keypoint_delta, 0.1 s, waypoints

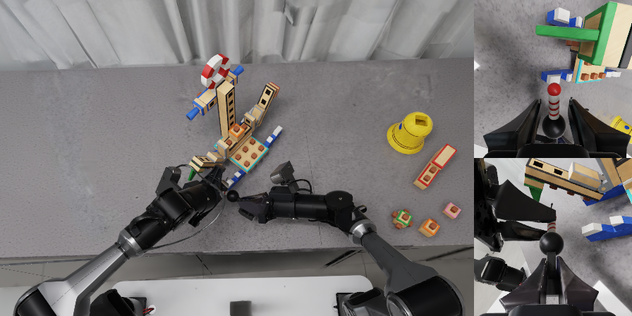R 3 793 246, -91 37 19, 40 66 64, 10. L -55 785 277, 34 82 47, 43 -58 69, 32. Camera 888, -2 91 42, 100 2 0

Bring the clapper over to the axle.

R500500500504505504496492492 L501501501500500501496504495
